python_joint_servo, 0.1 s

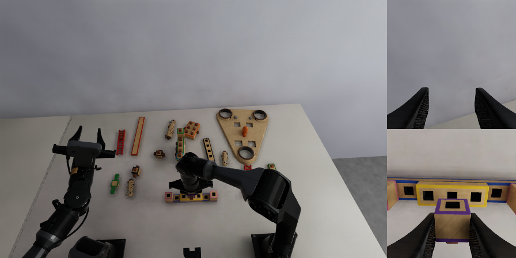R joints 54 109 -75 2 62 54, 204 -14 94, -1 3 -100, 0 -100 -3, 31. L joints -19 48 -33 -66 -28 90, 298 295 390, 99 11 6, 12 -88 -46, 46. Camera -96 -35 887, 62 0 -79, -3 -100 -3
right.servo_j([0.945, 1.910, -1.308, 0.032, 1.089, 0.948])
right.gripper.move(0.031)
left.servo_j([-0.340, 0.846, -0.572, -1.144, -0.491, 1.568])
left.gripper.move(0.046)

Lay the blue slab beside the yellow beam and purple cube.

right.servo_j([0.948, 1.924, -1.283, 0.014, 1.055, 0.952])
right.gripper.move(0.000)
left.servo_j([-0.339, 0.850, -0.573, -1.147, -0.482, 1.576])
left.gripper.move(0.045)
